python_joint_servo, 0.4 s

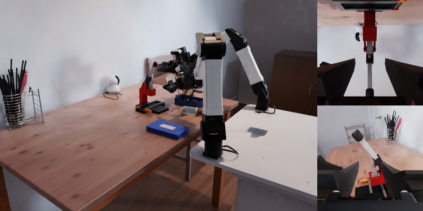R joints 9 120 81 18 -65 -13, 476 -64 200, 23 96 -12, 96 -25 -12, 44. L joints -52 104 53 31 -45 -15, 385 15 145, 96 -8 -28, 9 100 0, 47. Camera -343 1109 502, 55 -77 -33, -81 -58 1
right.servo_j([0.159, 2.088, 1.412, 0.307, -1.141, -0.225])
right.gripper.move(0.044)
left.servo_j([-0.915, 1.817, 0.918, 0.533, -0.777, -0.259])
left.gripper.move(0.047)

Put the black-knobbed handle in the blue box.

right.servo_j([0.153, 2.156, 1.451, 0.476, -1.241, -0.441])
right.gripper.move(0.045)
left.gripper.move(0.048)
